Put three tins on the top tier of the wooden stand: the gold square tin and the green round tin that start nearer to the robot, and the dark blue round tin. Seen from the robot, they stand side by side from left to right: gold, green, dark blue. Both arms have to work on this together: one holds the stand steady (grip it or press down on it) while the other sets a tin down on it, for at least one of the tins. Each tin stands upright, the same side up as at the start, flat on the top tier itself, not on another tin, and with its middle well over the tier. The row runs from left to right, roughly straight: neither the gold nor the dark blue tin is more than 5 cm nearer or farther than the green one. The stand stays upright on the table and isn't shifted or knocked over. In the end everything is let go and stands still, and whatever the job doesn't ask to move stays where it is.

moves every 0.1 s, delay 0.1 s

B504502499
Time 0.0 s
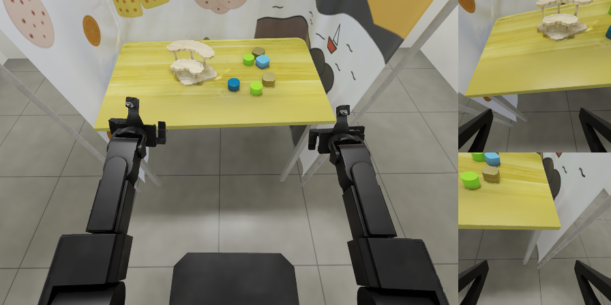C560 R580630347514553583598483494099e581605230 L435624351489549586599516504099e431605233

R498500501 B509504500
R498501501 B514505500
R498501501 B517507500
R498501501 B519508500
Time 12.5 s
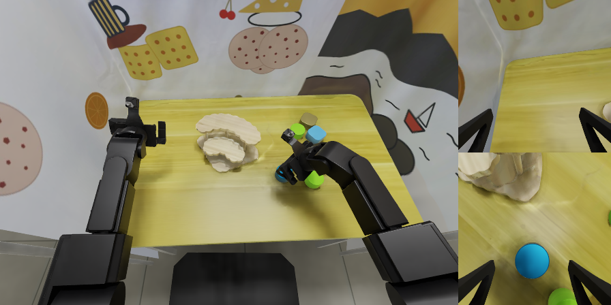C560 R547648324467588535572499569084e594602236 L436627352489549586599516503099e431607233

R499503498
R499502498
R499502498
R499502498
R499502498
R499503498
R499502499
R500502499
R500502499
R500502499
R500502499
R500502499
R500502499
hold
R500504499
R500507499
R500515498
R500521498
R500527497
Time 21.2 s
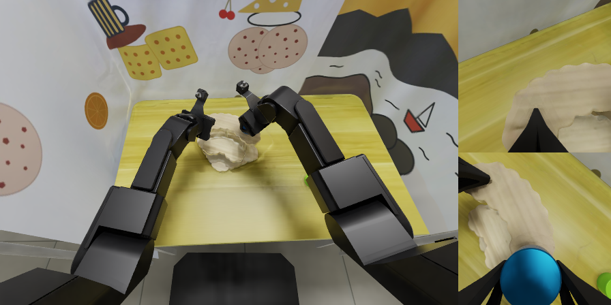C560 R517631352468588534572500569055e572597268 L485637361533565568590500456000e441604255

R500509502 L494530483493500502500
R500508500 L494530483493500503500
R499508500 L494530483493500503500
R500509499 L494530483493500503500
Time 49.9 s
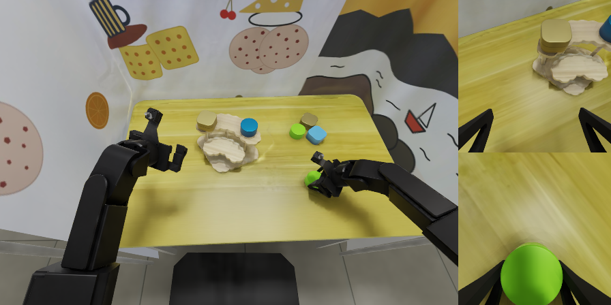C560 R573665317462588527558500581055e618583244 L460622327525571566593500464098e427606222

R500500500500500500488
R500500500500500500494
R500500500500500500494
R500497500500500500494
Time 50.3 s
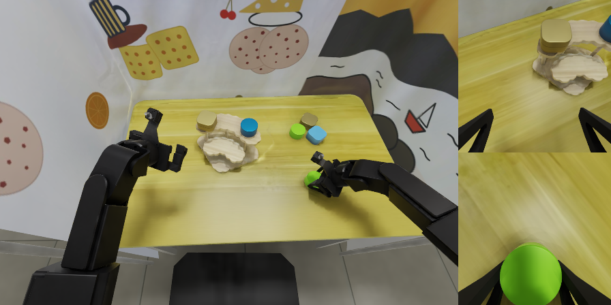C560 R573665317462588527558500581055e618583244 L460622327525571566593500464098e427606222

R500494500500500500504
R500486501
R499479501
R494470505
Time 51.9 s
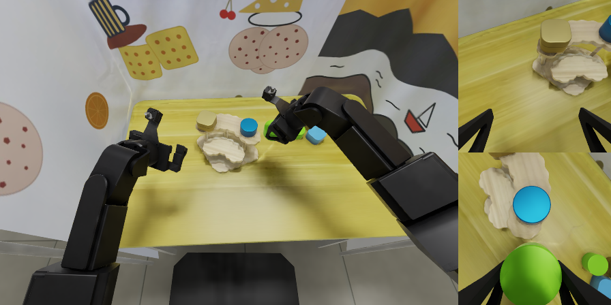C560 R525620344462588528558499581055e594586271 L460622327525571566593500464098e427606222

R448484528
R454494526
R458500524
R469512518
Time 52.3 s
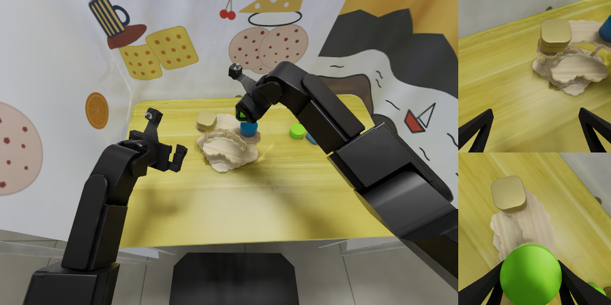C560 R508616354461588528557499582055e581584282 L460622327525571566593500464098e427606222

R476519515
R488524508
R494524504
R500518502
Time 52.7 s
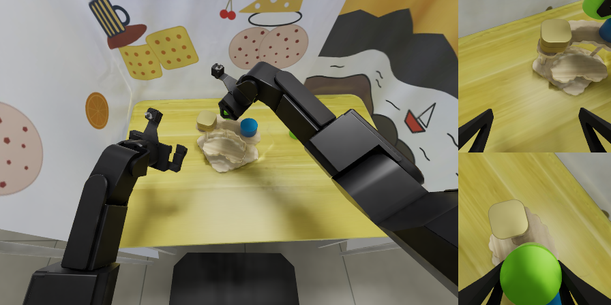C560 R501622358461588528558500581055e573582287 L460622327525571566593500464098e427606222

R501512501
R500505501
hold
hold
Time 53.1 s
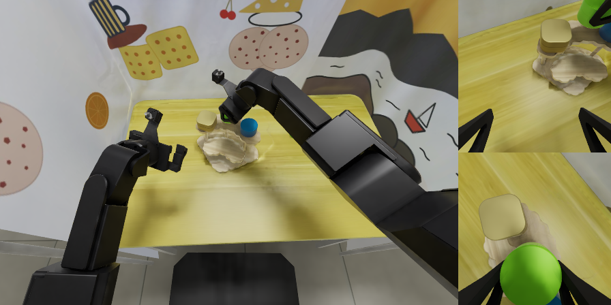C560 R501626358462588527559500581055e572582287 L460622327525571566593500464098e427606222

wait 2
R501503504
R502506508
R503512506
R503516502
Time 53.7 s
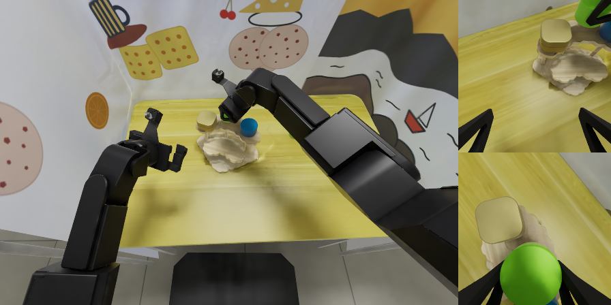C560 R501627361461588528558500581055e571581288 L460622327525571566593500464098e427606222

R502514498
R501513497
R500513498
R500515497
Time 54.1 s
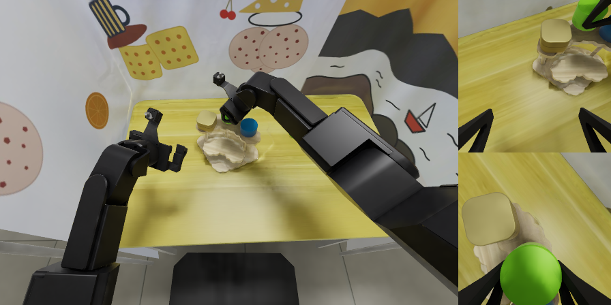C560 R501631361461588528558500581055e571581288 L460622327525571566593500464098e427606222

R501511497
R501510497
R501510497
R501512496
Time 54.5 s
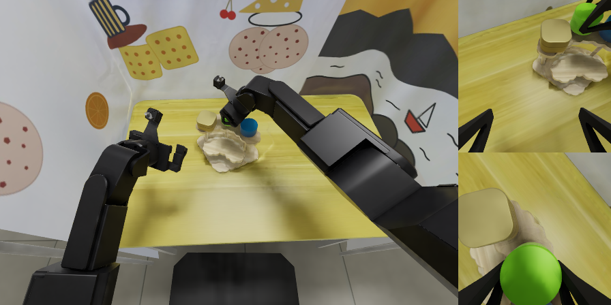C560 R501633361462588528558500581055e570581289 L460622327525571566593500464098e427606222

R501511496
R500510497
R500508497
R500506496
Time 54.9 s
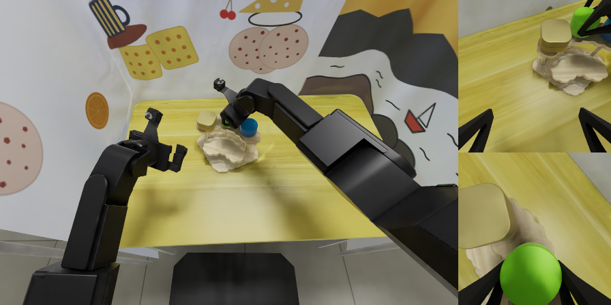C560 R501635361462588528558500581055e570581289 L460622327525571566593500464098e427606222

R500505497
R500504497
R501504497
R500504497
R500504497
R500504497
R500504497
R500504497
R500503497
R501502498
R500502498
R500502498
R500502498
R500502498
R500502498
R500502498
R501502499
R501502499
R501502499
R501502499
R501502499
R501502499
R501502499
R501502499500501500531
R501502499500501500531
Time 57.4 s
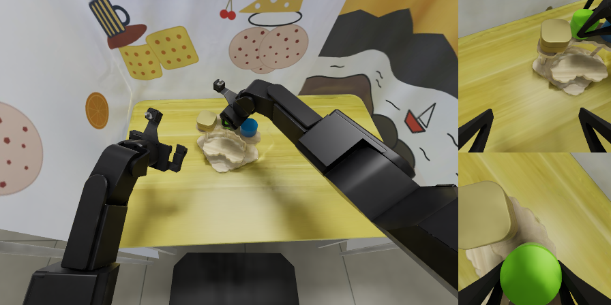C560 R501636361462588528559500581063e569581288 L460622327525571566593500464098e427606222

R501501499500500500521
R501497503
R500496504
R500496504
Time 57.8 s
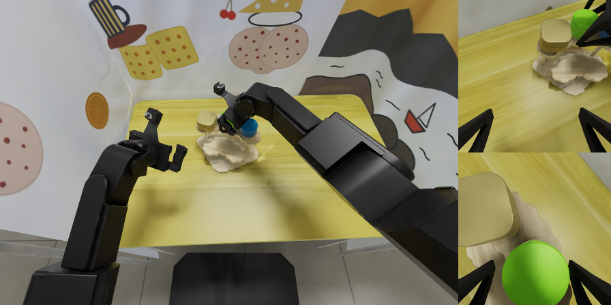C560 R501637359462589527559501581083e569582288 L460622327525571566593500464098e427606222

R501496504
R501494504
R501491504
R500483504
R499475504
R499466504
R502461504
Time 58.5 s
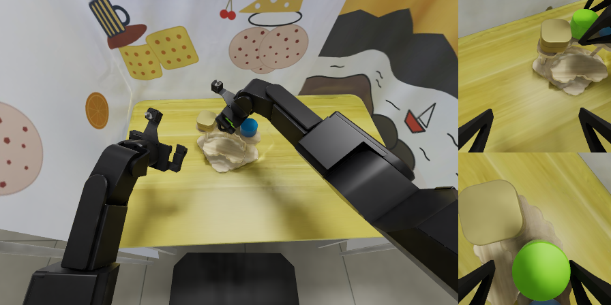C560 R500632358463589525558501582083e571582287 L460622327525571566593500464098e427606222

R509461494502501502500
R513463483502500502500
R515472476503500502516
R514481474502500502516
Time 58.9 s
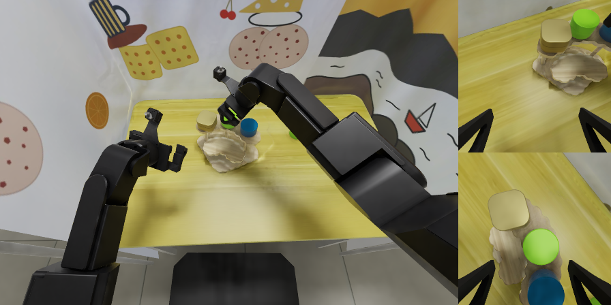C560 R505619351464589527559500581094e577584283 L460622327525571566593500464098e427606222

R511485478501499502510
R509486484
R507490491
R505493494e513497498
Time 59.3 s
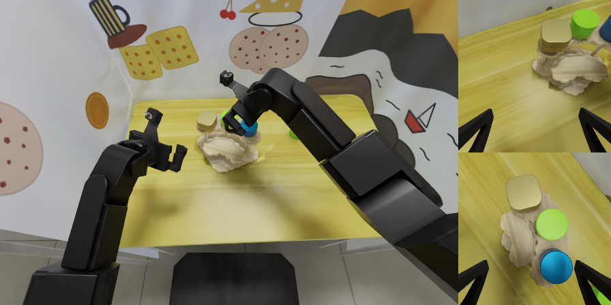C560 R508616345463589527558499582099e581587278 L460622327525571566593500464098e427606222

R504495498e510495501
R505497501
R501495503
R500495503
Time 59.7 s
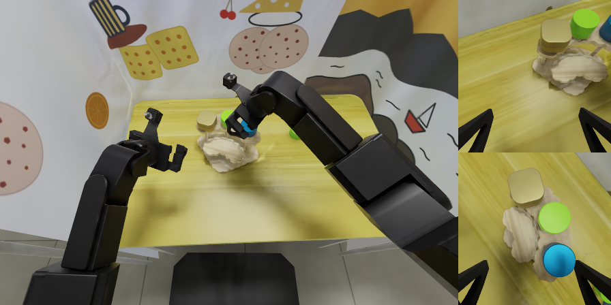C560 R509617344463589526558501581099e584587277 L460622327525571566593500464098e427606222

R500495502
R500495503
R500495503
R500495503
R500495503
R500496503
R500496503
R500497502
R500497501
R500497501
R500498501
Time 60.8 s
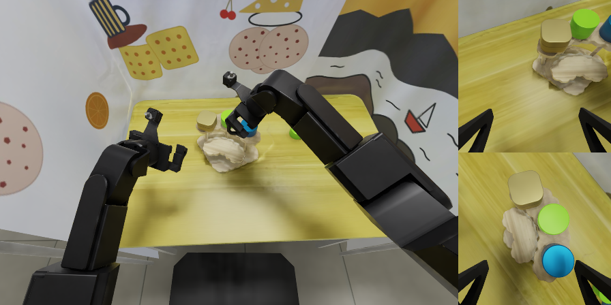C560 R509616344462589527558500581099e584587278 L460622327525571566593500464098e427606222

hold
hold
hold
hold
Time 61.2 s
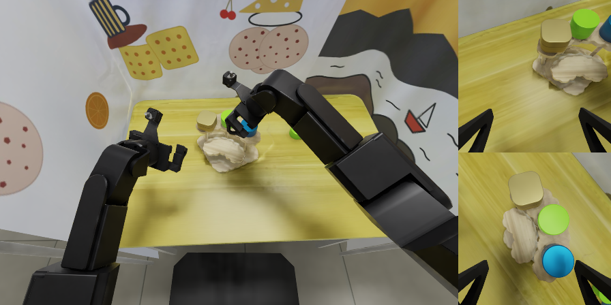C560 R509616344462589527558500581099e584587278 L460622327525571566593500464098e427606222

hold
hold
hold
hold
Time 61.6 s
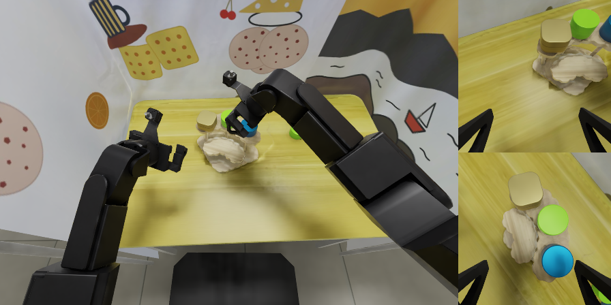C560 R509616344462589527558500581099e584587278 L460622327525571566593500464098e427606222

hold
hold
hold
hold
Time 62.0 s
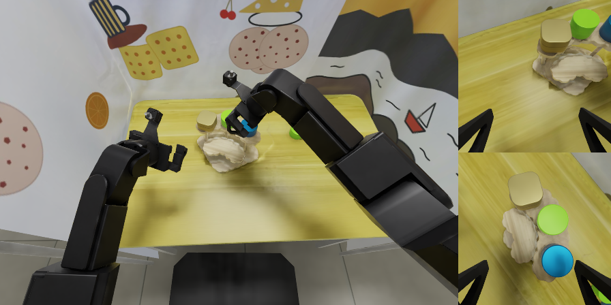C560 R509616344462589527558500581099e584587278 L460622327525571566593500464098e427606222

done
